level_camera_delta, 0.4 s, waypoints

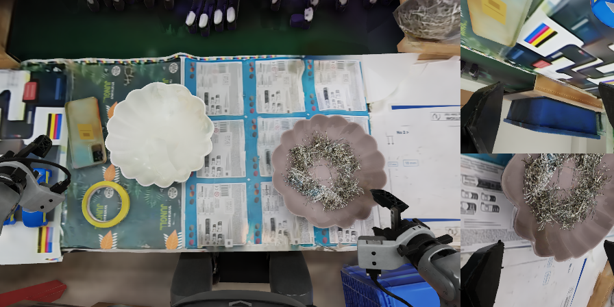R 251 597 12, -23 82 52, -21 -56 80, 80. L -402 582 126, -26 76 60, -81 17 -56, 79. Camera 697, -3 98 20, 100 3 0

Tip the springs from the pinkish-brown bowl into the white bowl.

R483518480494481495500 L500500500500500500501
